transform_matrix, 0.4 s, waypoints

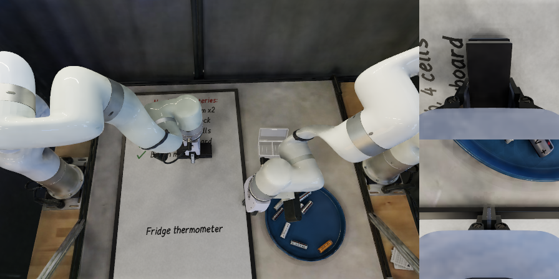R -105 -68 26, 0 15 -99, -100 1 0, 0. L 86 103 33, 0 0 -100, -100 1 0, 44. Camera -329 55 979, 43 -1 -90, -4 -100 -1
right matrix: -0.006 -1.000 -0.004 -0.105 -0.989 0.005 0.148 -0.068 -0.148 0.005 -0.989 0.026; gripper: 0.000
left matrix: -0.009 -1.000 0.004 0.086 -1.000 0.009 -0.002 0.103 0.002 -0.004 -1.000 0.033; gripper: 0.044

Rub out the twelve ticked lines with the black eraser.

right matrix: -0.005 -1.000 -0.004 -0.105 -0.989 0.005 0.148 -0.068 -0.148 0.005 -0.989 0.026
left matrix: -0.007 -1.000 0.000 0.085 -1.000 0.007 0.001 0.198 -0.001 0.000 -1.000 0.032; gripper: 0.040
